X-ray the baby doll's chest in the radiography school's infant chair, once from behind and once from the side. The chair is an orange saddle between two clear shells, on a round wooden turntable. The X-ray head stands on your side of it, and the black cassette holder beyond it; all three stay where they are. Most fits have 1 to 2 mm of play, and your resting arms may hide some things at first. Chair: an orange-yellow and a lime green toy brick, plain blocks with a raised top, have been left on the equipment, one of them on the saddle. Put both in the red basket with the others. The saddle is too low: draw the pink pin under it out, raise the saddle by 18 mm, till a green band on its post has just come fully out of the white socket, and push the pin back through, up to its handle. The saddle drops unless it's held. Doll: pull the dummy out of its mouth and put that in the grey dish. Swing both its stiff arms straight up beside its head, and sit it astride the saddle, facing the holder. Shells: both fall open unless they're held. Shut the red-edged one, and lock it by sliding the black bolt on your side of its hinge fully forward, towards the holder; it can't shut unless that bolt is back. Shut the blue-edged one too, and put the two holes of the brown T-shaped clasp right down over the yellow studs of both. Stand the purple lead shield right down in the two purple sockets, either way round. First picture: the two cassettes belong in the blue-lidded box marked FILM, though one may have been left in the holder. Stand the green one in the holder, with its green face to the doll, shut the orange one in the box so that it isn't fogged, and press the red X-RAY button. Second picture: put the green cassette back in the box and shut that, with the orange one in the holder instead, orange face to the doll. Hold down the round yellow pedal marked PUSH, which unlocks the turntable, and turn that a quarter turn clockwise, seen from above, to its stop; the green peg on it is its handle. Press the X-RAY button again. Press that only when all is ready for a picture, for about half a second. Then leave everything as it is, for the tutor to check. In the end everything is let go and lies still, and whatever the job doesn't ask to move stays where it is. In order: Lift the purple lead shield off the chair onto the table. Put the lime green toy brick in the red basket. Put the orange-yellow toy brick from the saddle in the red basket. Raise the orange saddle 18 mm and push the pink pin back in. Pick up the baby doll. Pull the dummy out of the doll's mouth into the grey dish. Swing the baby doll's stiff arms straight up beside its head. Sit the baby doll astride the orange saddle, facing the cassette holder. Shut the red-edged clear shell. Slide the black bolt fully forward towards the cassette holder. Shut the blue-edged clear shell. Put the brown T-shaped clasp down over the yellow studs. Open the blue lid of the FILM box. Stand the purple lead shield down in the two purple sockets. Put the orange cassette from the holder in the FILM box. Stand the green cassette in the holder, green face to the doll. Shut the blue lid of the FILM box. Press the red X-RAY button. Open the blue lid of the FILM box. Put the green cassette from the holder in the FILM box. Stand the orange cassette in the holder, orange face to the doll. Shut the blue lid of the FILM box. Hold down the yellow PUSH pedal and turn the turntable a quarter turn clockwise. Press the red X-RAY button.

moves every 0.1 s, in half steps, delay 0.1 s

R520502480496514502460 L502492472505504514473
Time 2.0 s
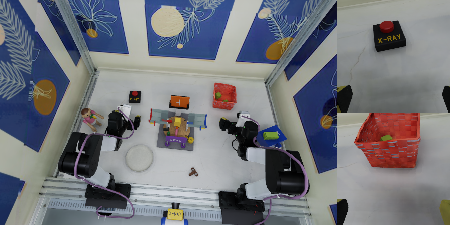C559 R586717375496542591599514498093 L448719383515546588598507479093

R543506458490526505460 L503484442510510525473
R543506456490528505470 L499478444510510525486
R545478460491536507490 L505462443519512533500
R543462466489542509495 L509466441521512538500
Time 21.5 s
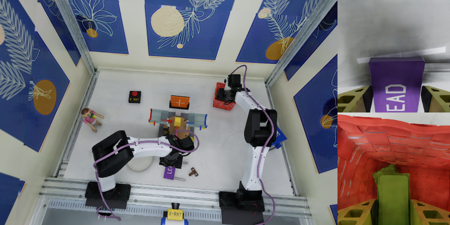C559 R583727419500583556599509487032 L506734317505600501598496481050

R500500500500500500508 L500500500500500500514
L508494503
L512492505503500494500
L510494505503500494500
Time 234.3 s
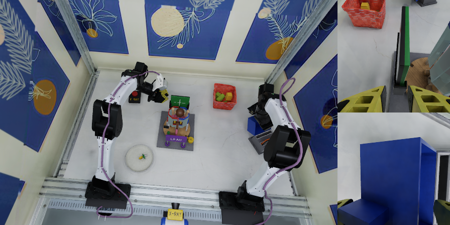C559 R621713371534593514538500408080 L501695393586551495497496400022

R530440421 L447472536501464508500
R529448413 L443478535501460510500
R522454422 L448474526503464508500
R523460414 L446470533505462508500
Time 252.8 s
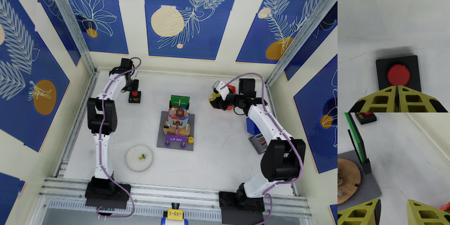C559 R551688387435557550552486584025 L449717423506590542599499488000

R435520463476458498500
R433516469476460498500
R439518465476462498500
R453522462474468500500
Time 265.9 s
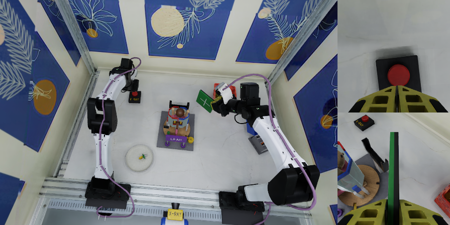C559 R552678373447560559574500567010 L449717423506590542599499488000

R584442501523566510491
R586442501523566510491
R588442499523566510491
R590442499525568510491
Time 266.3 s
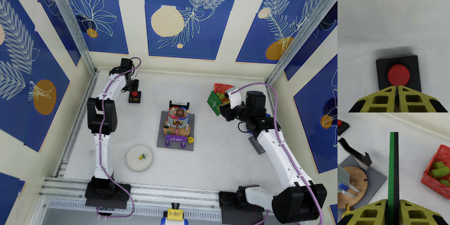C559 R562678369463559572589501545010 L449717423506590542599499488000

R590444495525568508491
R590446493525568508491
R592446492525568508491
R592448490525568508491
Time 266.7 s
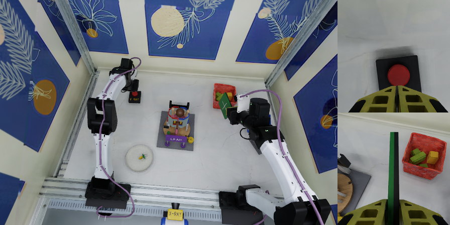C559 R572679366483559579598503519010 L449717423506590542599499488000

R593452488525570508491
R595454484525570508491
R595458482523570508491
R595460478523570508491
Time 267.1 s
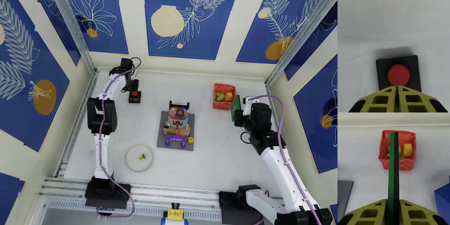C559 R582679363504558582600505492010 L449717423506590542599499488000

R594466474521572508491
R594472470521572506491
R594478466519572506491
R593482464519572506491
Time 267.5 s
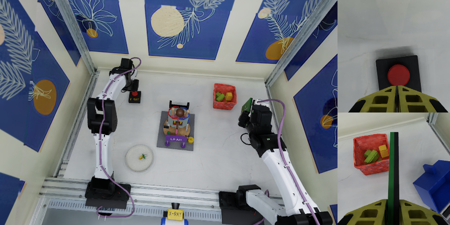C559 R592680360525557579593508465010 L449717423506590542599499488000

R593484462518572505491
R593488462516572505491
R591494462516570505491
R591504462514570503491
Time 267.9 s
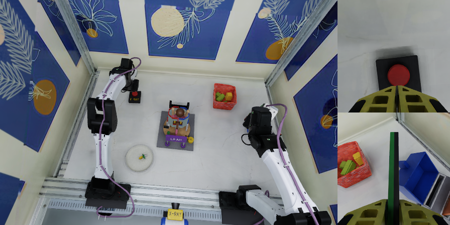C559 R602682357544557570579512440010 L449717423506590542599499488000

R589514463512570503491
R587522461512570501491
R568510468512554499491
R558512473514546497491
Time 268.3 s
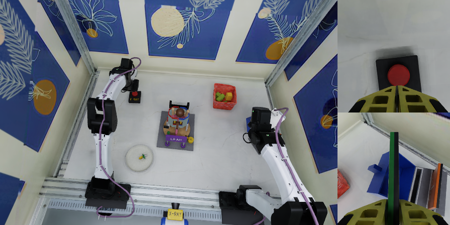C559 R613689353559559555559514421010 L449717423506590542599499488000

R550510478514542495491
R551512482513540493491
R547506488515538493491
R540494493519530490491
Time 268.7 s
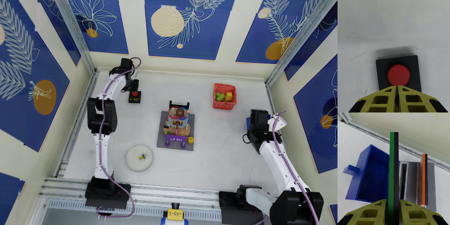C559 R617697350565562544547513413010 L449717423506590542599499488000

R532486495519524490491
R528484498519518488491
R526482498519516488491
R526484498517516489491
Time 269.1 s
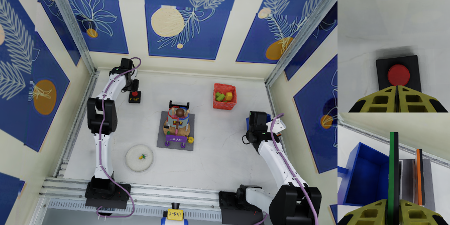C559 R619701349566563541543514411010 L449717423506590542599499488000

R526482500517514489491
R526480502517514489491
R524476502517514489491
R522472502515514489491
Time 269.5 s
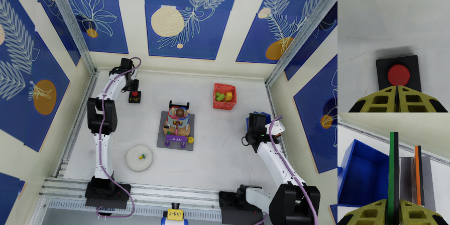C559 R619703349567562541542515410010 L449717423506590542599499488000

R522472500515514489491
R522472500513514489491
R522472500513514489491
R522472498513514489491
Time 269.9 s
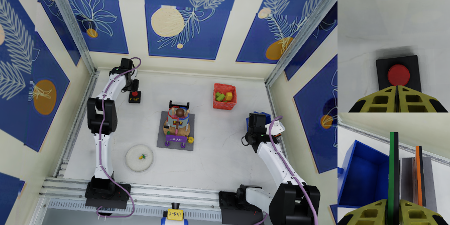C559 R619703349567562542542515410010 L449717423506590542599499488000

R520474498511512489491
R516478497509510491491
R512484497505506494491
R506490498
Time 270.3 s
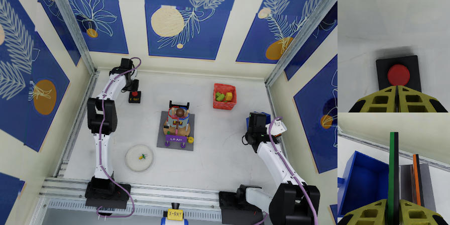C559 R621701349571557541538517409010 L449717423506590542599499488000

R502494498
R500496498
hold
hold
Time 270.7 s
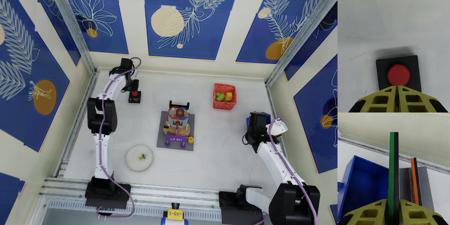C559 R622700349573556540537518409010 L449717423506590542599499488000

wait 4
R494506502
R492512505496496500491
R489516507494496500491
R491514507494496500491
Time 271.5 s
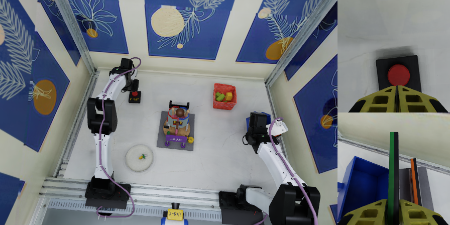C559 R622699349573556541537518409010 L449717423506590542599499488000

R493512509494496500491
R493512509494496500491
R493512509496496500491
R493510507
R493510507
R493510507
R493508507
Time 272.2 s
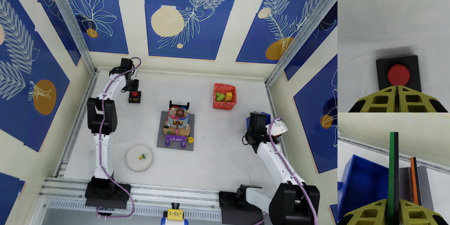C559 R622701349572556540537517409010 L449717423506590542599499488000

R494504504
hold
hold
hold
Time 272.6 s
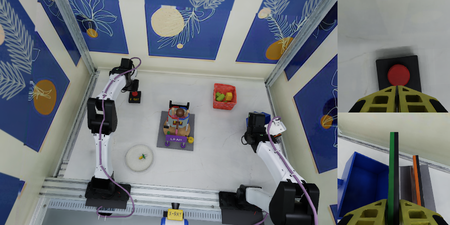C559 R621701349572556540538516409010 L449717423506590542599499488000

hold
R500506500496500502491
R502512502494502502491
R504514502494502502491
R502514504492502503491
R502512504494502502491
R502512504494502502491
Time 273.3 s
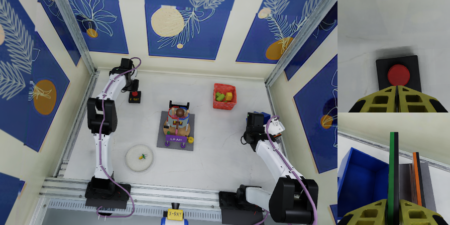C559 R622704350572558538538513409010 L449717423506590542599499488000

R502512504492500503491
R502512504492500503491
R502512504492500503491
R502514504490502503491
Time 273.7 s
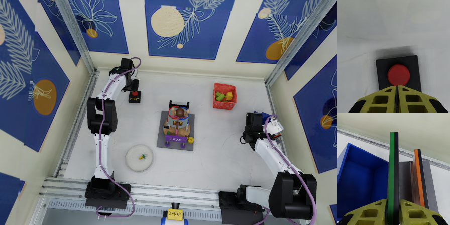C559 R622706351572559537538511408010 L449717423506590542599499488000

R502514504490500503491
R502512504490502503491
R502510504490500503491
R502510504490502503491
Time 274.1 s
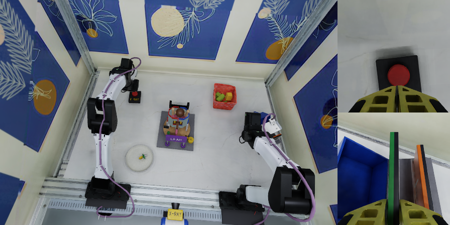C559 R622709351572560535538508408010 L449717423506590542599499488000

R502508504490500503491
R502510504490500503491
R502510504490500503491
R502510504490502503491
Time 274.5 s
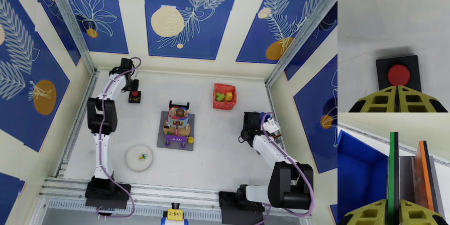C559 R622711352572561533538505408010 L449717423506590542599499488000

R502512504488502503491
R502510504488502505491
R502508504490502505491
R502508504490502505491
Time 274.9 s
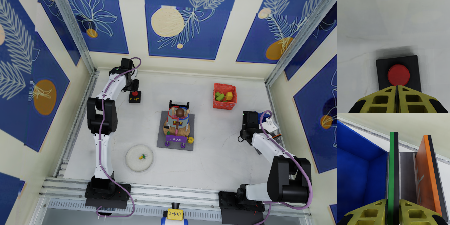C559 R622714353572562531538501408010 L449717423506590542599499488000

R502510504490502503491
R502508504490502503491
R502504502492502503491
R500500500500500500491
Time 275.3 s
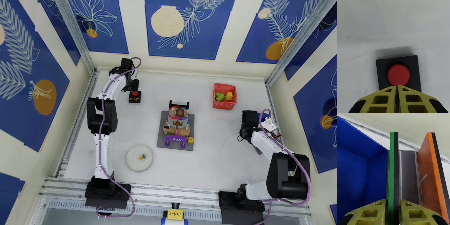C559 R622715353572563529538499408010 L449717423506590542599499488000

hold
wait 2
R500500500500500500514
R500500500500500500512
R500500500500500500510
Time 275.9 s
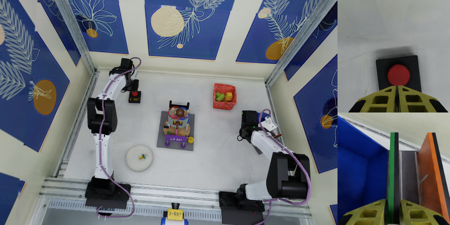C559 R622715353572563529538499408016 L449717423506590542599499488000

hold
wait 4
R486490495504494502500
R471478490510490501500
R459468485516486501500
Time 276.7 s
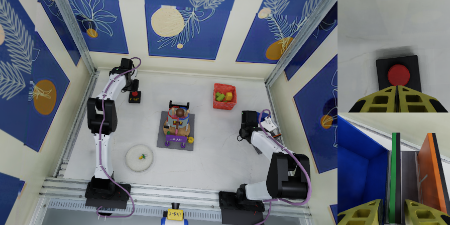C559 R621715353572563530539499408021 L449717423506590542599499488000

R459456485520484500500
R478446476518490501500
R493438464516494501500
R507462459510498499500
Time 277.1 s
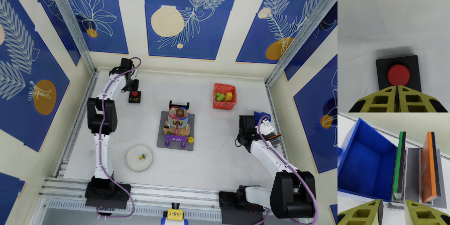C559 R615708351569559542546509412021 L449717423506590542599499488000

R510496455
R514524457492500501500
R513524467492500501500
R514510475
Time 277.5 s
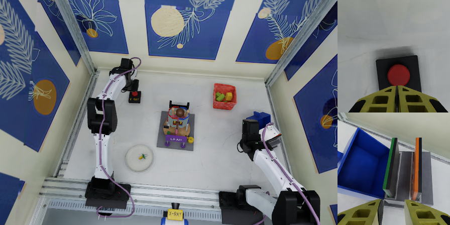C559 R615707345568557545548512413021 L449717423506590542599499488000

R512502481
R513502485
R515502485
R513502487504502502500
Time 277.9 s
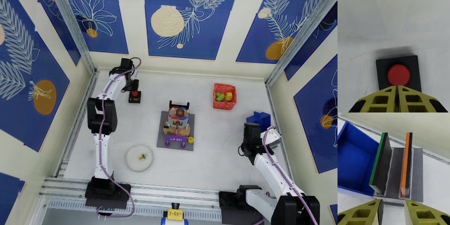C559 R617708342568558545548511413021 L449717423506590542599499488000

R509498491
R506496498
R506494500
R506494500
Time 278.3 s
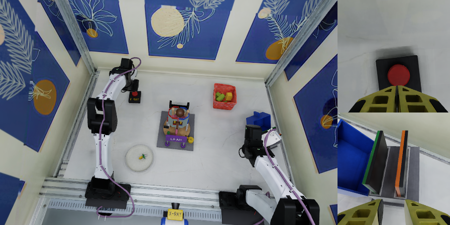C559 R617709341568558545548511413021 L449717423506590542599499488000

R506494500
R506494498
R506494498
R504496500
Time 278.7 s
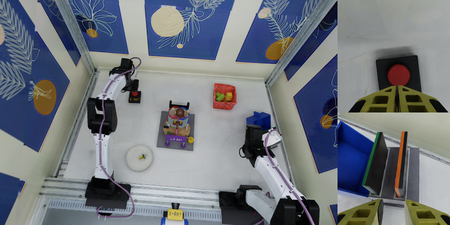C559 R618709341568558545547512413021 L449717423506590542599499488000

hold
hold
hold
R510510503494504500500
R521520506488508501500
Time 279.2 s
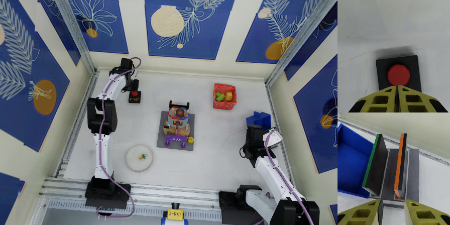C559 R618709340568558545547513413021 L449717423506590542599499488000

R527526510484512501500
R525518514486510501500
R520500522492508501500
R514488523
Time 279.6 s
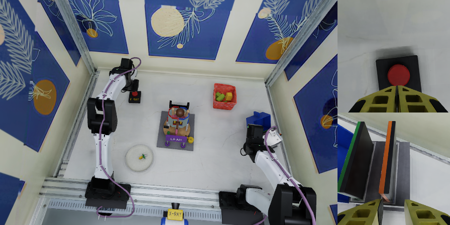C559 R622715339569563535543504410021 L449717423506590542599499488000

R518488519500506498500
R519492514498508498500
R517496517496506498500
R518496519496506498500
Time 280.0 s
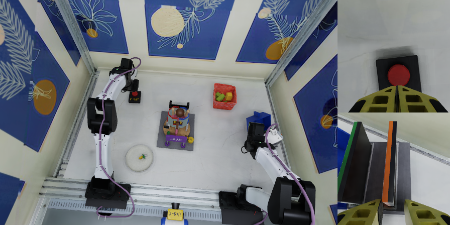C559 R624716340570564532540502408021 L449717423506590542599499488000

R518496519496506498500
R513492517
R509490515
R505486514
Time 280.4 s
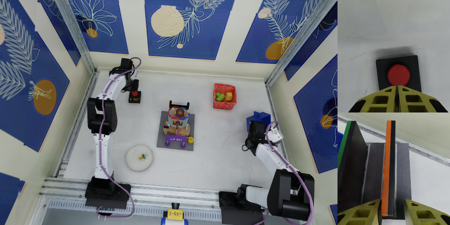C559 R625718341570565528538499408021 L449717423506590542599499488000

R505486512
R505486512
R505486512
R505490510
R502496502
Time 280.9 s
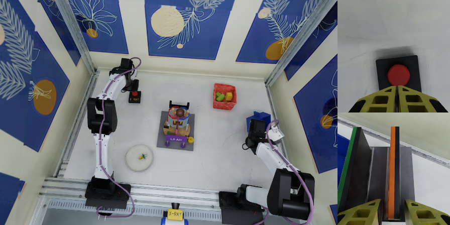C559 R626716343570565529538500408021 L449717423506590542599499488000

hold
R502500496
R502500496
R502500496
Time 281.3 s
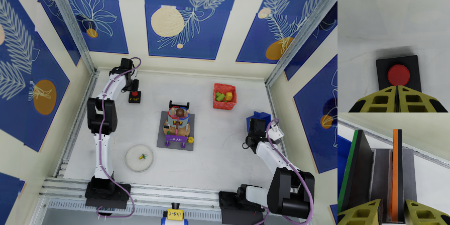C559 R626716343571565529538500407021 L449717423506590542599499488000

R500500496
R500500496
hold
hold
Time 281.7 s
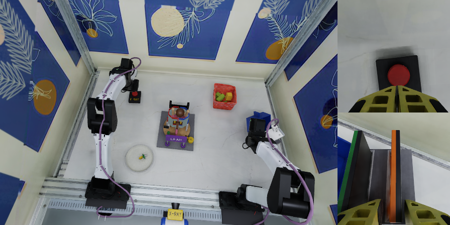C559 R626716343571564528537499407021 L449717423506590542599499488000

hold
hold
hold
R500500500500500500479
R500500500500500500479
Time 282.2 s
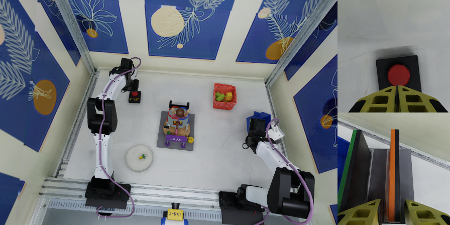C559 R626716343571564528537499407015 L449717423506590542599499488000

R500500500500500500491
R500502498500500500491
R500502498500500500491
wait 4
R499480492510500497491
R497460484520500496491
R496442478530500496491
R498434474534500493491
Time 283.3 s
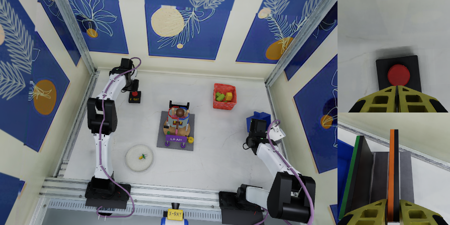C559 R626712342571562532537504407010 L449717423506590542599499488000

R498440472532500493491
R498444474532502493491
R499466482520500496491
R499486488510500497491
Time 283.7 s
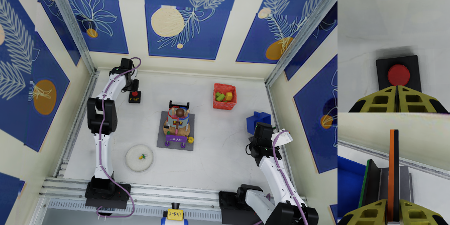C559 R626702339573554542538519409010 L449717423506590542599499488000

R500504494
R498510496
R500508496
R500506496
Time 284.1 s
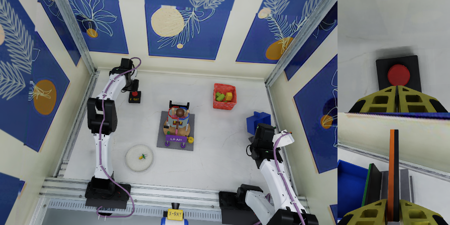C559 R626700338574551543537522410010 L449717423506590542599499488000

hold
R498496502
R498494504
R500494504
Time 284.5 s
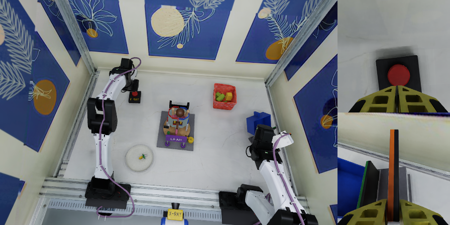C559 R626701337574552543537521410010 L449717423506590542599499488000

R500496504
R500496504
R500496504
R500496504
R500496502
hold
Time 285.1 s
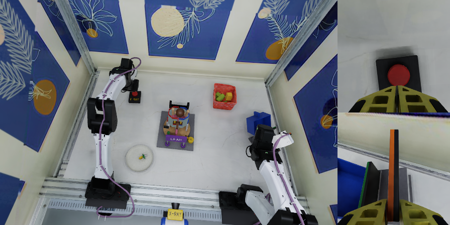C559 R626700338574551543538522410010 L449717423506590542599499488000

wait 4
R477466494500484498491
R453432488500468496491
R436410497498454494491
R427406516494446495491
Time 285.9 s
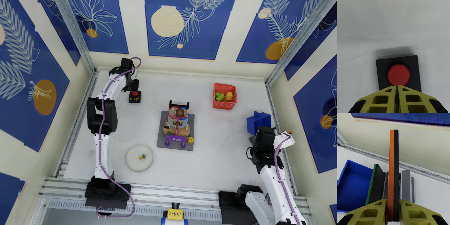C559 R623694336572547551544525414010 L449717423506590542599499488000

R426428526486444495491
R422450527484442495491
R418466525484440495491
R414466525486438495491
